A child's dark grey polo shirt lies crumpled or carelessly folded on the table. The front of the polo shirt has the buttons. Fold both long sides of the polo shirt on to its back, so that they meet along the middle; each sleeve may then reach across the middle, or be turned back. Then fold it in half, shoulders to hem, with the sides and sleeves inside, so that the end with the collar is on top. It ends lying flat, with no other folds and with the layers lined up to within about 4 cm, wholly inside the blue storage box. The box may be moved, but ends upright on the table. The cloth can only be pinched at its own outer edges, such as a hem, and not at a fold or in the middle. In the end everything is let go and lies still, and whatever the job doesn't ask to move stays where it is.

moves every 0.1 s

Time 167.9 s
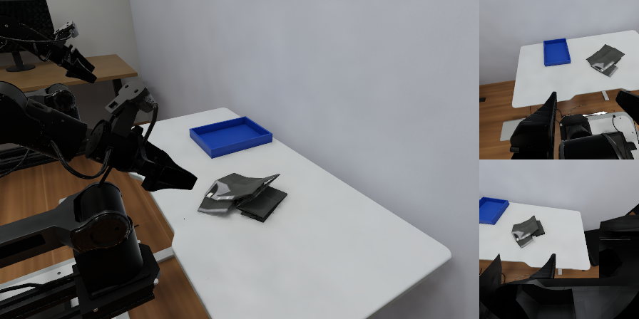C529 R480568359570561538555488418100 L397562485566567534542504409100

L508490503496500502460
L517480506492500505460
L532468510486500507460
L543460513483500508462
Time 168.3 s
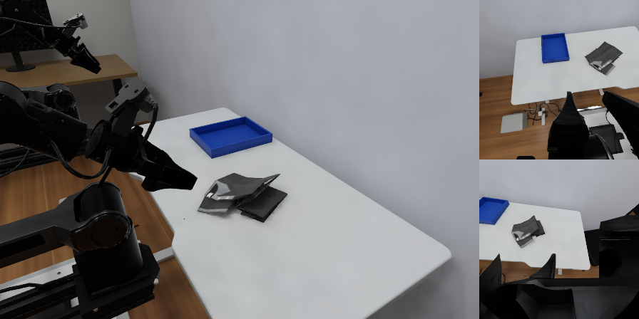C529 R480568359570561538555488418100 L403556487560575527542499409046

L547465513484499508475
L546474512487499507491
L542481510489498507500
L542488511491497507500
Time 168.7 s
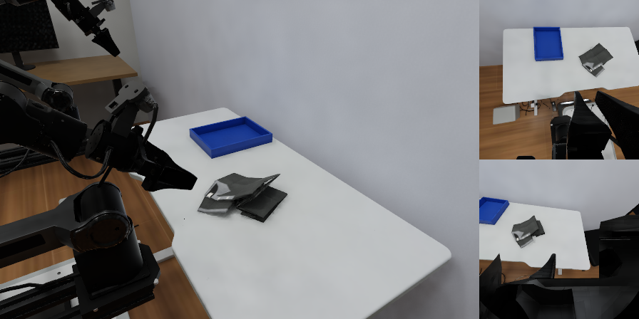C529 R480568359570561538555488418100 L417548491552584515543489411029

L543492510491498507500
L543495508491498507500
L544499507492498507500
L545503505492498507500
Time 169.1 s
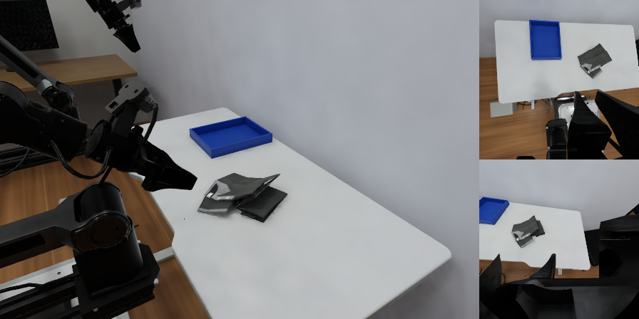C529 R480568359570561538555488418100 L431547495544589509547486413029

L544505504493498507500
L544509503493498507500
L544512502493498507500
L542513501493498507500
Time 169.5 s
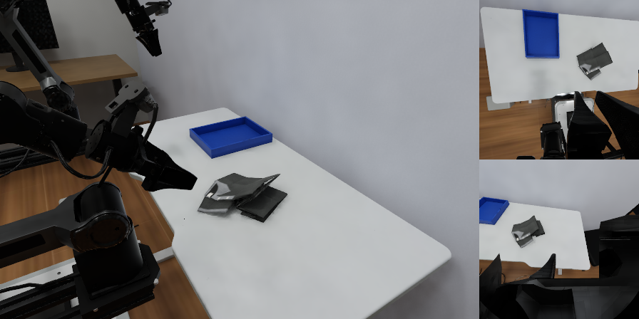C529 R480568359570561538555488418100 L445552497535594503550484415029

L541517499494499507500
L539520497494499507500
L537522496494499507500
L536524495495498507500
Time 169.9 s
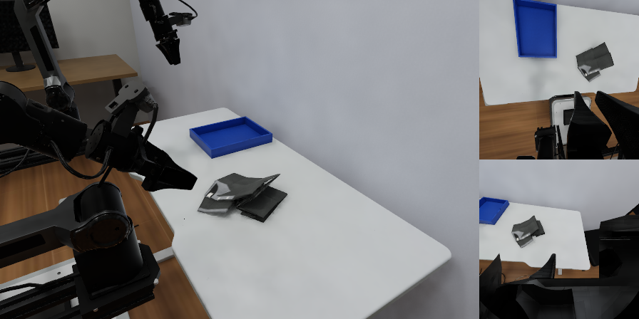C529 R480568359570561538555488418100 L458559498526596498553484416029

L535526493495498507500
L535528493495498507500
L533529493495498507500
L532531491496498506500
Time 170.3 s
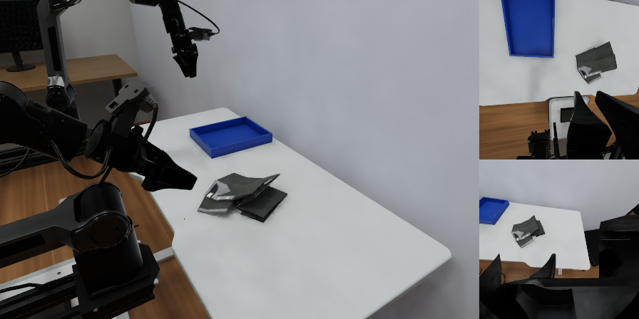C529 R480568359570561538555488418100 L468569496518598494556485418029

L530531490496498506500
L528532489496498506500
L527533489497498506500
L525534488497498506500
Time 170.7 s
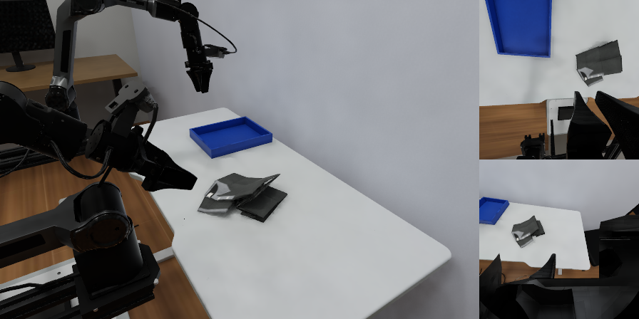C529 R480568359570561538555488418100 L476579494511599491558486420029

L524536487497498506500
L523537487497498506500
L522537487497498506500
L520538486497498506500
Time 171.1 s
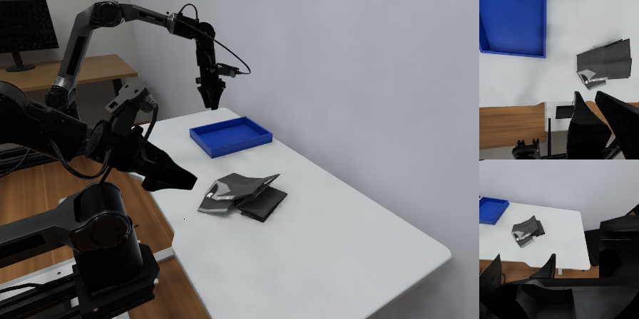C529 R480568359570561538555488418100 L483594491502599489561490421029

L517538485498498506500
L515538485498498506500
L512539484498498506500
L510540484498498506500
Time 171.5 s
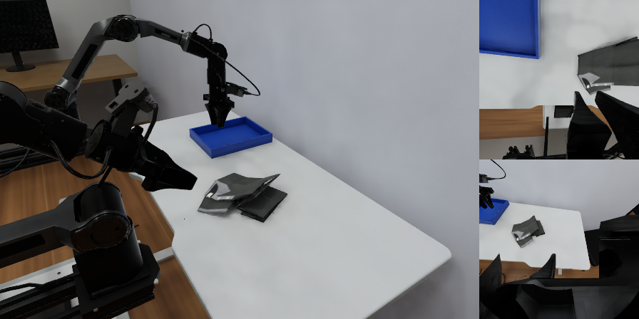C529 R480568359570561538555488418100 L487608487495599487563493423029

L509540484498498506500
L509540483499498505500
L508540483499498505500
L507538484499498505500
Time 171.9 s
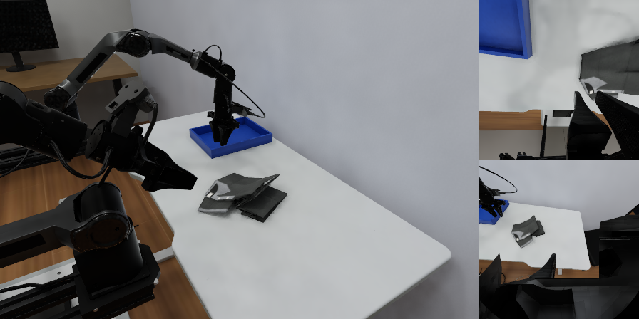C529 R480568359570561538555488418100 L489622483488598486565497424029

L505527488499499503500
L504522489499499503500
L504519490
L504518490499499502500
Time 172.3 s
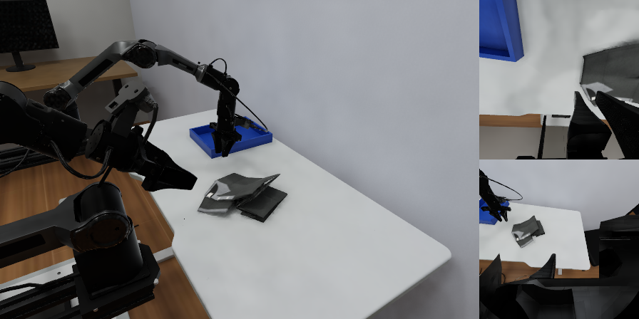C529 R480568359570561538555488418100 L490630481484598486565499424029

L504516490
L504513491
L503510492499499501500
L503509492
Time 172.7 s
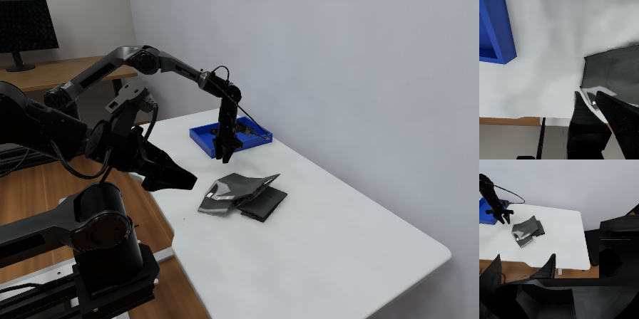C529 R480568359570561538555488418100 L490635479483597485565500424029

L503508493
L503508493499499501500
L503508493
L502505493
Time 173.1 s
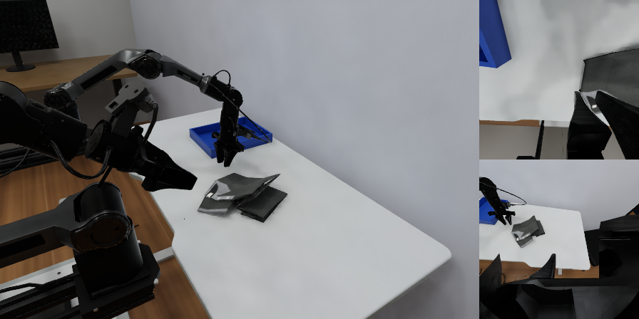C529 R480568359570561538555488418100 L491638479483597485566500425029

L500502494
L500500495
L500499495
L500499495
L500499496
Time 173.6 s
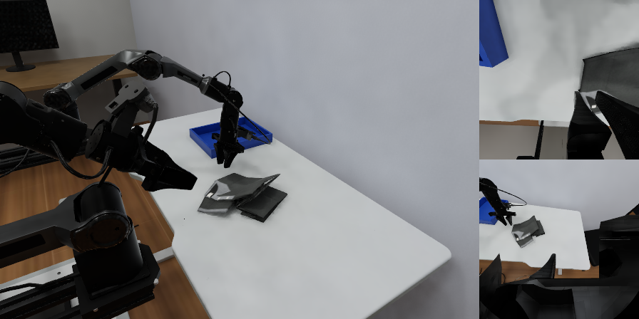C529 R480568359570561538555488418100 L491638478483597485566500425029

L500500497
hold
hold
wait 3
L502508500500499501500
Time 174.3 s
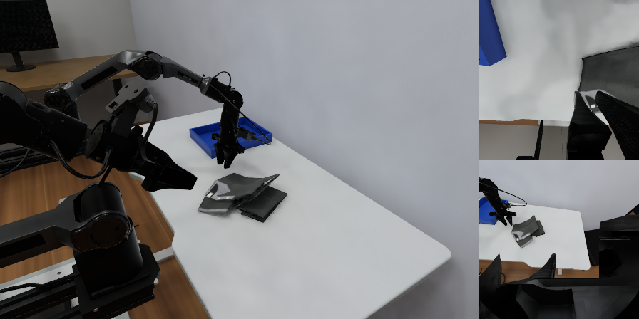C529 R480568359570561538555488418100 L491638477482597484566500425029

L503515501
L502516500
L501515501
L501513501500499500500
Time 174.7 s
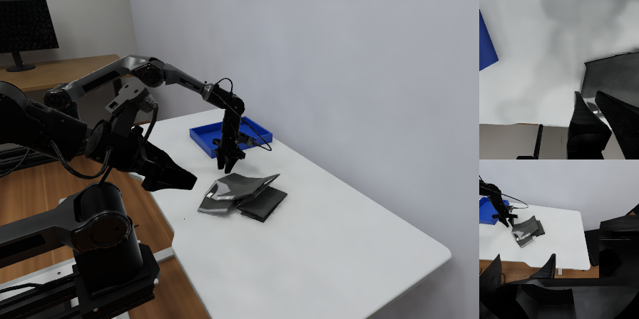C529 R480568359570561538555488418100 L492643477481597484567501425029

L502511501
L502508502
L503507502
L504508502
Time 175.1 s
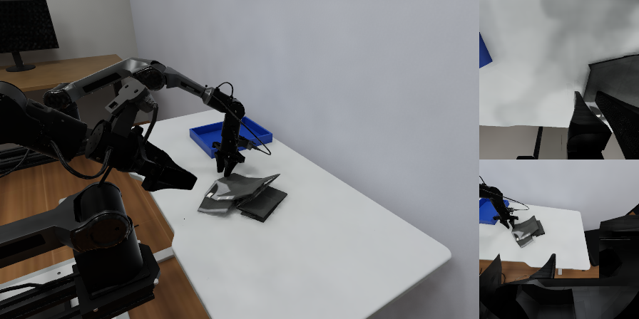C529 R480568359570561538555488418100 L491646477480597484567502426029

L504509502
L504509502
L504506503
L504504503
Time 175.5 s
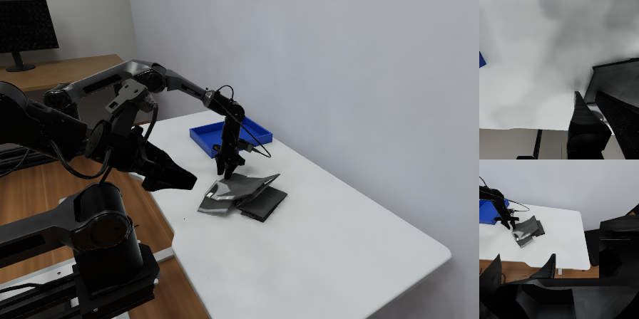C529 R480568359570561538555488418100 L491648477480597484567502426029

L504502503
L503502503
L503502503
L503502503
L502502503
L501502502
